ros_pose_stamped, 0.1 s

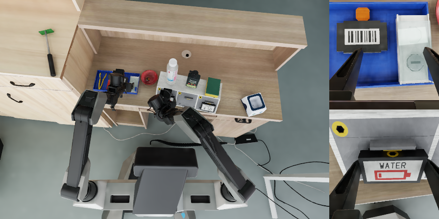R 459 -39 49, 76 -16 -63, -21 -98 0, 76. L 553 199 51, 71 -13 -70, -13 -99 6, 78. Camera 54 -10 1018, 33 -1 -94, 0 -100 1
right_pose: {position: {x: 0.4588, y: -0.0392, z: 0.0492}, orientation: {x: 0.897, y: -0.095, z: 0.429, w: 0.044}}
right_gripper: {position: 0.0758}
left_pose: {position: {x: 0.5529, y: 0.1990, z: 0.0509}, orientation: {x: 0.920, y: -0.046, z: 0.386, w: 0.053}}
left_gripper: {position: 0.0777}

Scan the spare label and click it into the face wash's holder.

right_pose: {position: {x: 0.4608, y: -0.0411, z: 0.0445}, orientation: {x: 0.899, y: -0.095, z: 0.425, w: 0.042}}
right_gripper: {position: 0.0348}
left_pose: {position: {x: 0.5634, y: 0.2285, z: 0.0546}, orientation: {x: 0.921, y: -0.037, z: 0.387, w: 0.030}}
left_gripper: {position: 0.0896}
